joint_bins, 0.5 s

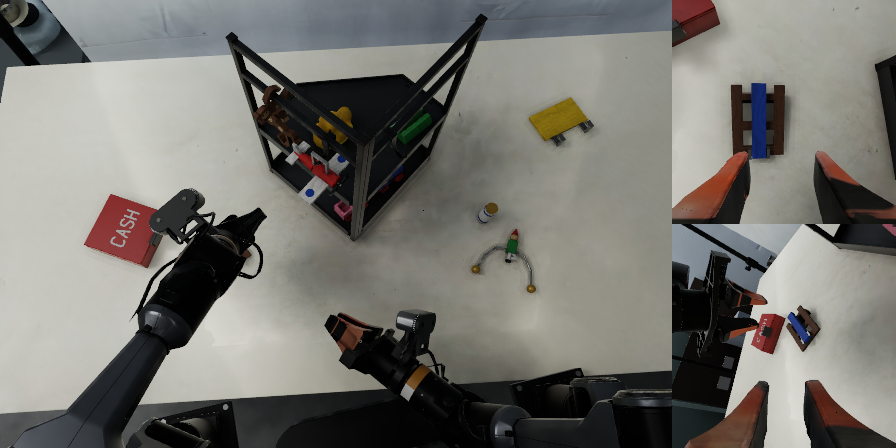R joints 82 100 -25 48 -57 49, 157 53 142, 67 69 -29, 12 -49 -87, 25. L joints -30 83 -49 23 48 -77, 305 226 128, 41 10 -91, 56 -81 17, 41. Camera 73 59 874, 31 -2 -95, -8 -100 -1

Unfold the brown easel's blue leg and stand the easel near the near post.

128 128 128 128 128 128 66 125 148 129 152 126 106 88
